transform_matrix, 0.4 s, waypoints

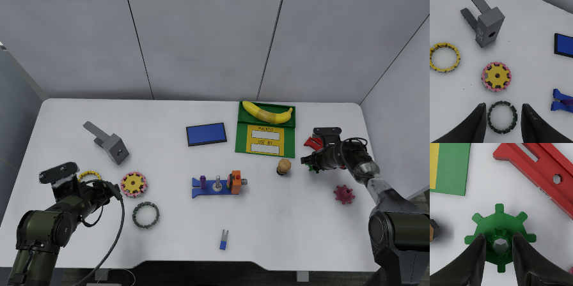R 418 -301 74, 30 2 -95, 8 -100 1, 22. L 243 288 263, 58 -3 -81, 29 -93 24, 30. Camera 17 27 952, 46 0 -89, 3 -100 2
right matrix: 0.950 0.077 0.301 0.418 0.075 -0.997 0.017 -0.301 0.302 0.007 -0.953 0.074; gripper: 0.022
left matrix: 0.759 0.290 0.583 0.243 0.376 -0.926 -0.029 0.288 0.531 0.242 -0.812 0.263; gripper: 0.030

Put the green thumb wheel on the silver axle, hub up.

right matrix: 0.765 0.539 0.352 0.442 0.514 -0.841 0.170 -0.153 0.388 0.051 -0.920 0.153; gripper: 0.000
left matrix: 0.759 0.291 0.582 0.243 0.378 -0.925 -0.031 0.288 0.529 0.243 -0.813 0.263; gripper: 0.031
